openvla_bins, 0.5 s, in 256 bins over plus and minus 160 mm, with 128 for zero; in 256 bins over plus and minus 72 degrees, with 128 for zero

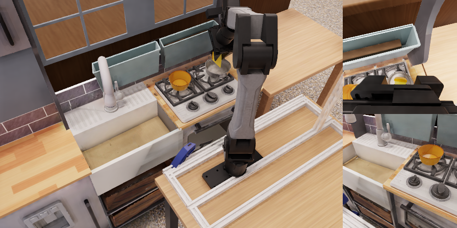R 177 -210 1153, -16 16 97, 96 -20 19, 22. Camera 812, 0 -66 -75

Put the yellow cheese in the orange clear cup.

86 140 107 128 128 128 51
